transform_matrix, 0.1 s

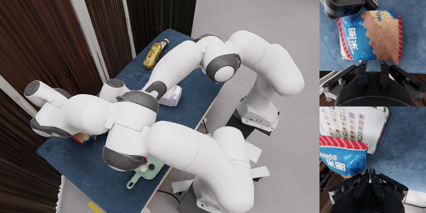R 568 372 56, 16 49 -86, -98 -3 -20, 1. L 721 362 55, 0 -20 -98, 10 97 -20, 40. Camera 75 522 936, 32 -45 -83, -81 -58 0
right matrix: 0.123 -0.980 0.158 0.568 -0.871 -0.030 0.491 0.372 -0.476 -0.197 -0.857 0.056; gripper: 0.001
left matrix: -0.994 0.105 -0.004 0.721 0.104 0.974 -0.200 0.362 -0.017 -0.200 -0.980 0.055; gripper: 0.040

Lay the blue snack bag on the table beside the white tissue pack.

right matrix: 0.100 -0.978 0.183 0.555 -0.876 0.001 0.483 0.350 -0.472 -0.208 -0.856 0.075; gripper: 0.000
left matrix: -0.992 0.125 -0.030 0.695 0.128 0.971 -0.204 0.340 0.003 -0.206 -0.979 0.071
